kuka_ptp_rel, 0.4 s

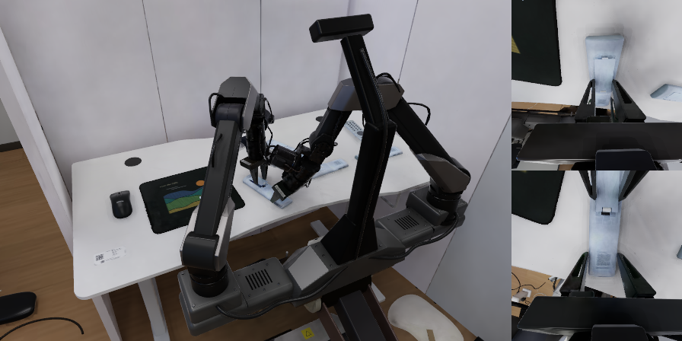R joints 65 132 -66 -2 -27 37, 240 40 19, 47 19 -86, 36 -93 -1, 49. L joints -37 140 -108 56 -2 -56, 322 70 36, -11 -5 -99, 33 -94 1, 27. Camera -472 418 694, 75 -31 -59, -39 -92 0

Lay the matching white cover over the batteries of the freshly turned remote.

R: GRIP(36.4)
L: PTP_REL {A1 -0.06, A2 0.21, A3 0.22, A4 -0.37, A5 0.00, A6 -0.06}
L: GRIP(21.4)
